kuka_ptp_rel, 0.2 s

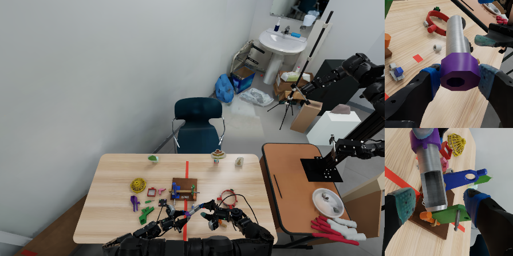R joints 22 64 -66 84 -23 -11 48, 227 -105 166, 25 91 -32, 52 15 84, 46. L joints -9 -42 65 90 -51 -18 -13, 208 -32 141, 41 -89 -21, -74 -46 49, 35. Camera -68 -62 1273, 62 0 -78, -1 -100 -1

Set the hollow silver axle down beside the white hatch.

R: PTP_REL {A1 -4.78, A2 3.34, A3 1.10, A4 1.07, A5 13.10, A6 1.23, A7 -0.61}
R: GRIP(74.9)
L: PTP_REL {A1 -0.66, A2 5.40, A3 3.03, A4 -9.70, A5 15.81, A6 3.56, A7 -6.71}
L: GRIP(0.0)
